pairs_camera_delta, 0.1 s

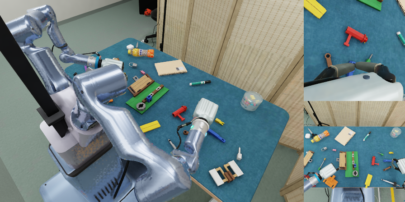R 203 47 795, -15 16 97, 48 -85 22, 0, tips -6 84 129, -3 110 135, -12 86 85, -30 85 81, -49 91 78. L -187 -121 1021, 26 69 68, 96 -11 -25, 73, tips -8 50 136, -8 140 144, 5 86 86, 23 87 81, 41 93 79. Camera 780, 0 -68 -73

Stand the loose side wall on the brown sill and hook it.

R: position x=+0 y=+0 z=+0 rotation rx=+0.0 ry=+0.0 rz=-0.1 thumb thumb_x=+0 thumb_y=+0 thumb_z=+0 index index_x=+0 index_y=+0 index_z=+0 | L: position x=+25 y=+25 z=-8 rotation rx=+1.5 ry=+2.9 rz=+6.8 grip=-3
